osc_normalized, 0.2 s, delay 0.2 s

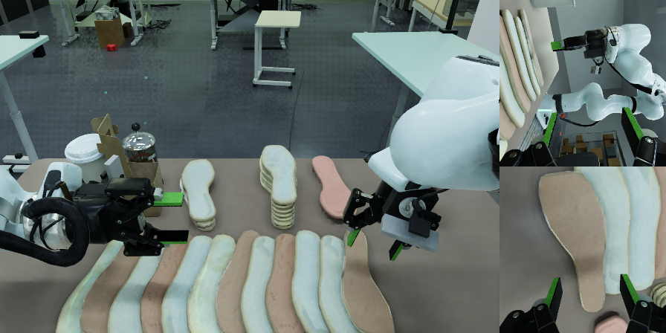R 369 -202 82, 1 22 -98, 25 94 21, 73. L 332 116 185, 0 -100 0, -4 0 100, 75. Camera -81 16 562, 83 0 -56, -1 -100 0

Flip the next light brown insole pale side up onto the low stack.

[0.042, 0.019, -0.142, -0.002, -0.004, 0.001, -0.64, -0.001, -0.007, -0.005, 0.000, 0.000, 0.000, -0.58]
